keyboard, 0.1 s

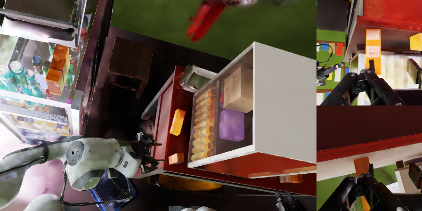R 814 959 3, -15 48 87, -97 -22 -4, 57. L 267 912 143, 86 50 11, -14 1 99, 53. Camera 1751, 26 91 32, 96 -27 0

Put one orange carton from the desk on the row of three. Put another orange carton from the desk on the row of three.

R> d5 i2 e1 l1 x1 L> d3 f5 s4 e1
